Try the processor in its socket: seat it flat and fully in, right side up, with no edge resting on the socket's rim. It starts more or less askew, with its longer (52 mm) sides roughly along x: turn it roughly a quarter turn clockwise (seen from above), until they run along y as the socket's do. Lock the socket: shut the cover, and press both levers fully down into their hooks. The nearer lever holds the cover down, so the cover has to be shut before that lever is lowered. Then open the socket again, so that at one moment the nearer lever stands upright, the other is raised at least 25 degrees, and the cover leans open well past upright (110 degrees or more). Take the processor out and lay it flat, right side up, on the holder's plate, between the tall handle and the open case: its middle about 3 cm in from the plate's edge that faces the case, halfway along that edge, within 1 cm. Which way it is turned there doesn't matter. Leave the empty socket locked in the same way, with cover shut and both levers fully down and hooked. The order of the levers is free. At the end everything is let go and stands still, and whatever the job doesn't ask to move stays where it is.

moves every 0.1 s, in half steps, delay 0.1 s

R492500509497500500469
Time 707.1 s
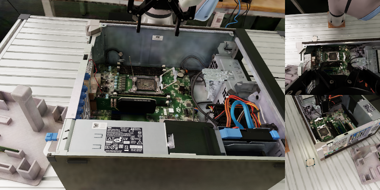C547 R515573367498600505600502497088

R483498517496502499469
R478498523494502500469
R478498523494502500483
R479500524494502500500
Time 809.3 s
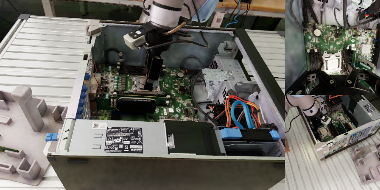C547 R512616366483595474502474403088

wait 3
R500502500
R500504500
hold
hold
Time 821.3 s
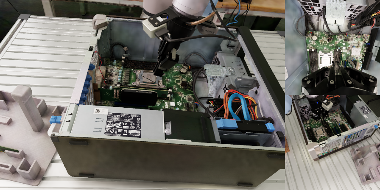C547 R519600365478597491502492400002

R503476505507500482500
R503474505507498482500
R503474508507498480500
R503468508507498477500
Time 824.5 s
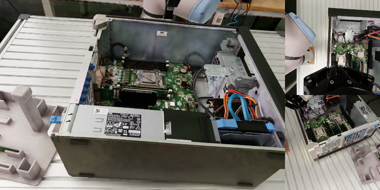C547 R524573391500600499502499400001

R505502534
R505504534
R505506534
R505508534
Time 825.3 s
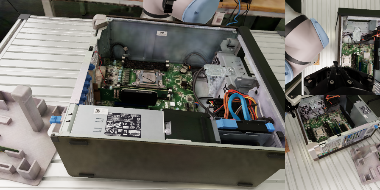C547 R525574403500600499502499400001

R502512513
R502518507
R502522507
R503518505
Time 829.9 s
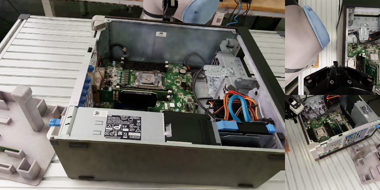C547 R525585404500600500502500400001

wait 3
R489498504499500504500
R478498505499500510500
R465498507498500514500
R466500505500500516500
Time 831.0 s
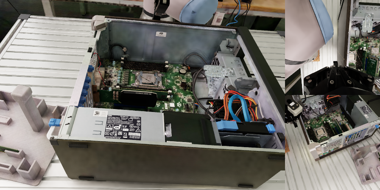C547 R516585405488599500502500400001

R466500503501500511500
R465500504499498510500
R466498503499498510500
R465498501499500507500
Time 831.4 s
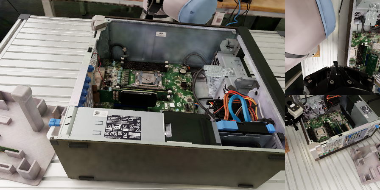C547 R511585406482598499502500400001

R466500500499500507500
R466500500500500506500
R466500500499500507500
R466500500502502507500
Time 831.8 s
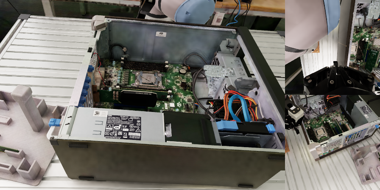C547 R505584406478597499503499400001

R466500500501500508500
R466500500502500507500
R466500500499500507500
R466500500500500506500
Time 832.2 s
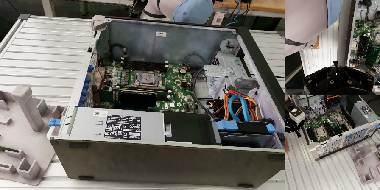C547 R499584406473596499502500400001

R466500500499500507500
R466500500500500506500
R466500500499500507500
R469500499500500506500
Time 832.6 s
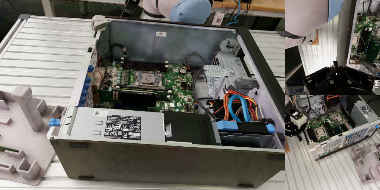C547 R492584405469595499502500400001

R470500501500500506500
R479500500
R484500494500500503500
R488502487
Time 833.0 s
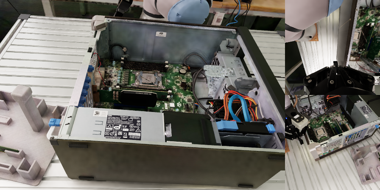C547 R488584405467594499502500400001

R491502489
R494502492
R497498495
R495498493
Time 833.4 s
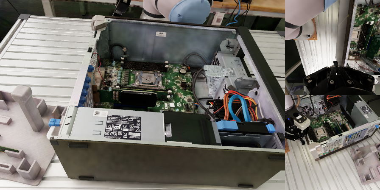C547 R486584404466594499502500400001

R495498493
R495498493
R495498493
R495496493
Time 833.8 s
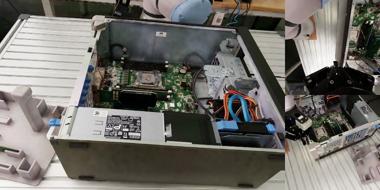C547 R486585403466594499502500400001

R495496490
R496496489
R495498488
R496498489
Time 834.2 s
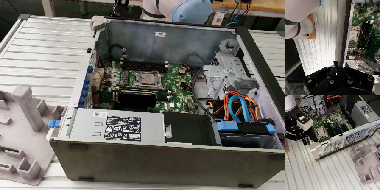C547 R485584402466594500502500400001

R496498489
R496496489
R496496489
R495496490
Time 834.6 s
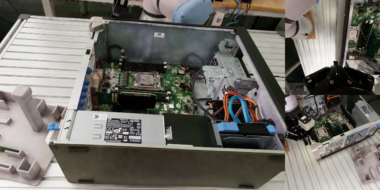C547 R485585401466594500502500400001

R495498490
R497498492
R497496492
R498496490
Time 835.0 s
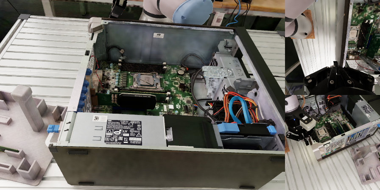C547 R484585400466594500502500400001

R498496490
R498498490
R497498492
R497498492
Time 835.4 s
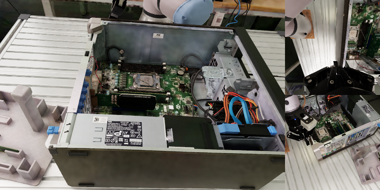C547 R484584399466594500502500400001

R497496492
R497496492
R497496492
R497496492
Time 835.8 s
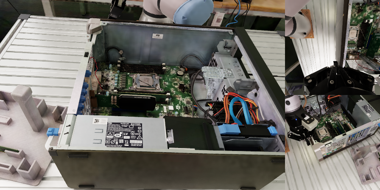C547 R483584398466594500502500400001

R498498490
R498498490
R498498493
R498498496
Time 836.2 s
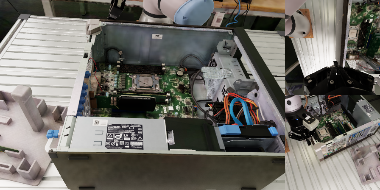C547 R483584397466594500502500400001

R498496496
R498496496
R498496496
R498498496
R498498496
R498498496
R498498496
R498498496
R500498497
R500498497
R500498497
R503488503
R508478509
R508476512
R509476505
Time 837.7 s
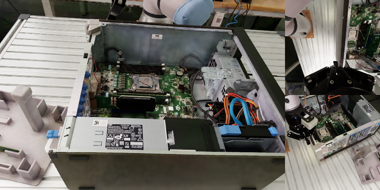C547 R484582398466594499502500400001

R508474497
R512468492
R511468494
R512468495
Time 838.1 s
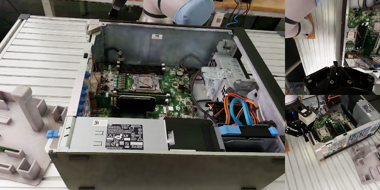C547 R486578398466594499502500400001

R511468494
R516476487503500503514
R520484483505500504510
R524492478505500504509
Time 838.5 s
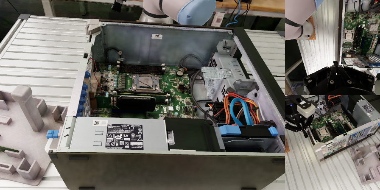C547 R489573396465594500502501400012

R523490480503500503500
R524490478503500503500
R524490478506500502500
R520494480
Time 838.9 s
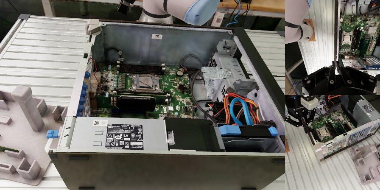C547 R493571393464593502502503400011

R518496482506500502500
R521498481
R524498478505500504500
R524498478505500504500
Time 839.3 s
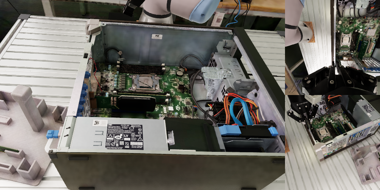C547 R497571389463593505502506400011

R522498477507498504500
R522498477506498502500
R522500477506500502500
R521498481
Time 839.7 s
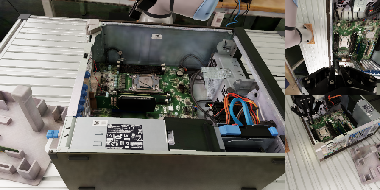C547 R501571385461592508503510401011

R523500480505500504500
R523500480505500504500
R524502476506500502500
R522500477506500502500
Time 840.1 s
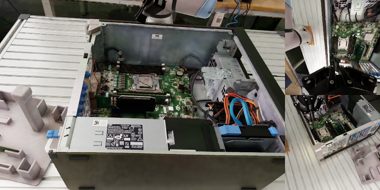C547 R505571382459591511502513401011

R522500477506498502500
R524500478505498504500
R524500478505500504500
R517500483
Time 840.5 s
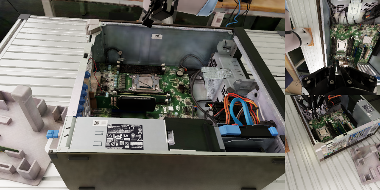C547 R510571377458590514503516401011

R515508486506500502500
R515514486
R519520484506500502500
R520520483505500504500
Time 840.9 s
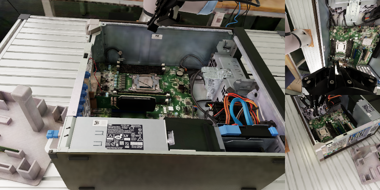C547 R512573375457589516502519402011

R518522482506500502500
R513516488
R507518492504500501500
R505524497
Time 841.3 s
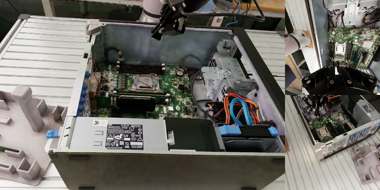C547 R515577373456588519502522403011

R505532497
R504534498502500501500
R504534498504500501500
R504534498
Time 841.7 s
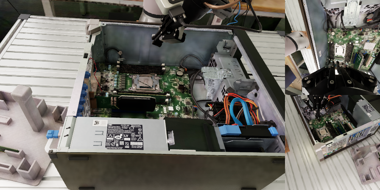C547 R516582372455587520502524403011

R504528498
R503528500502498501500
R503530500504498501500
R503534500
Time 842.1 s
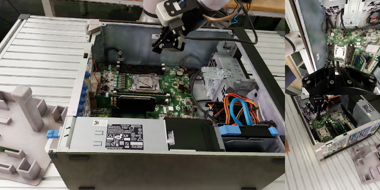C547 R517587372455587522502526403011

R503532500
R502532501502500501500
R503534500504500501500
R503534500
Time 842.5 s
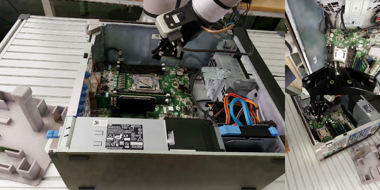C547 R517593372455586523502527404011

R503522500
R502522501
R502524501502500501500
R502534501
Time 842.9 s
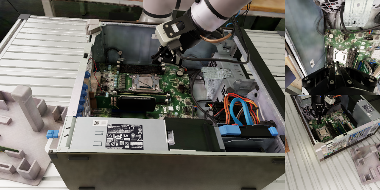C547 R517598372454586525502529404011

R502532501504500501500
R502530501
R503526500
R503524500502500501500
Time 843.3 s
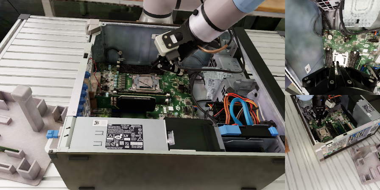C547 R518604373454585526502531405011

R502522501
R502518501
R500514503
R500514506503500500500
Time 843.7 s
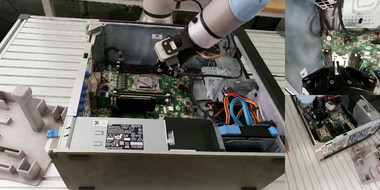C547 R518607373454585527502531405011

R501512508
R499512507
R500510506
R500510506
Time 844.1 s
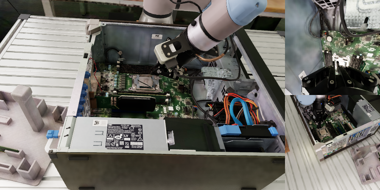C547 R518609374454584528502532405011

R500510506
R500508503
R500506503
R500504503
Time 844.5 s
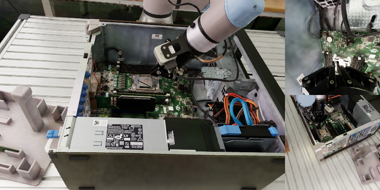C547 R518610375454584528502532405011

R500506506
R500504503
R500504506
R500504503
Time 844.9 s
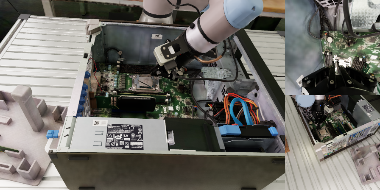C547 R518611376454584528502533405011

R499504504
R500504503
R500504506
R500504503
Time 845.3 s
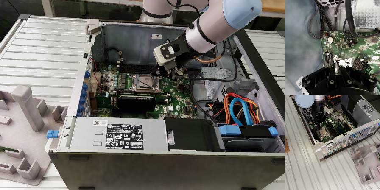C547 R518612376454584528502533405011

R500504503
R500504503
R500504506
R500504503
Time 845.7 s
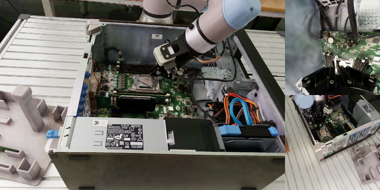C547 R518612377454584528502532405011

hold
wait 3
R499502502
R500502503
R499504504
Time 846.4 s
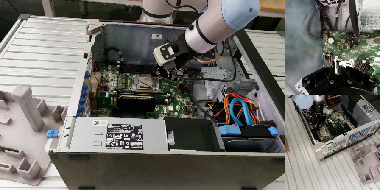C547 R518613377454584528502532405011

R499504504
R499504504
hold
hold
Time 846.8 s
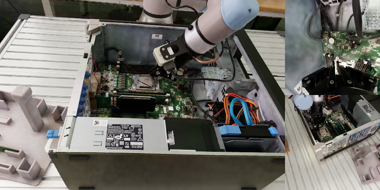C547 R518614378454584528502532405011

hold
hold
R500502500
R500504500
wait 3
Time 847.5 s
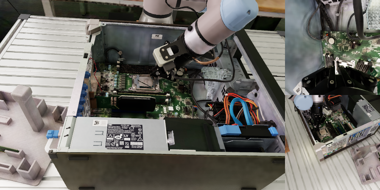C547 R518614378454584528502532405011

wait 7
R500500503
R499500504
hold
hold
hold
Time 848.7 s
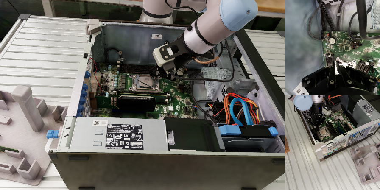C547 R518614379454584528502532405011

hold
hold
R499500502
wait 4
R501500498
R500500497
R501500496
R501500496
R501500496
hold
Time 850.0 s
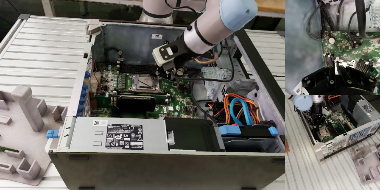C547 R518614378454584528502532405011

hold
hold
hold
R500502500
hold
hold
hold
hold
hold
R500502500
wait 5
R500498500
hold
R500496500
hold
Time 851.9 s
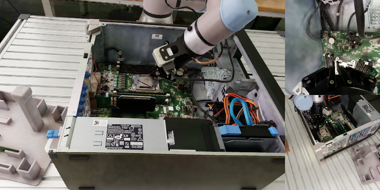C547 R518614378454584528502533406010

hold
hold
hold
R500488494497498495500
R501478490494496489500
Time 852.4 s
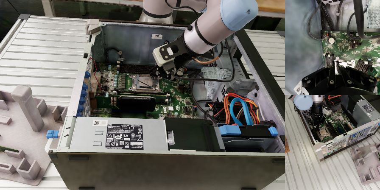C547 R518614378454584528502532405010

R500470487492496488500
R501480490494486482490
R499486492495476478490
R501492490495468472490
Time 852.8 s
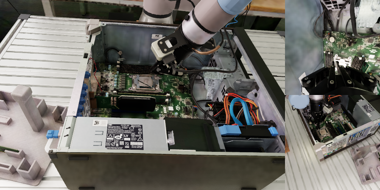C547 R518609376462590521514527405002

R501492490495468475500
R501492490497468473500
R501492490495468475500
R499494492495470472500
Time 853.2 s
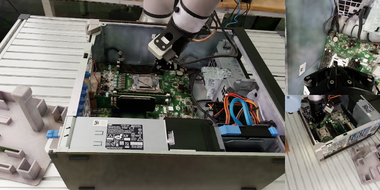C547 R518608374473595513534522408001

R501496493495470472500
R500496497497466479500
R503498500499460489500
R500498503500458494500
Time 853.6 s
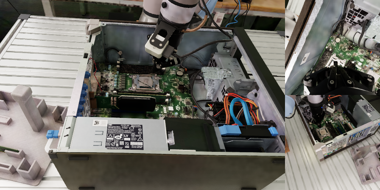C547 R518607373486599505557512419001

R500500500500458494500
R499500502498460493500
R500500500498458496500
R500500503498458496500
